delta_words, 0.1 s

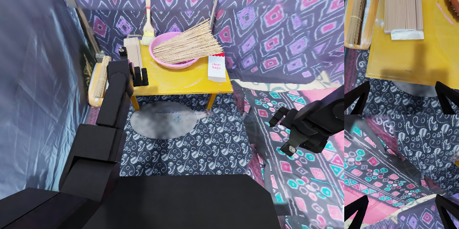R 388 478 202, 12 98 13, -72 0 69, 99. L -170 484 438, -8 86 50, 99 0 16, 99. Base. Camera 805, 0 86 50, 100 0 0

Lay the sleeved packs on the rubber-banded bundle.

R open 1 B509500500
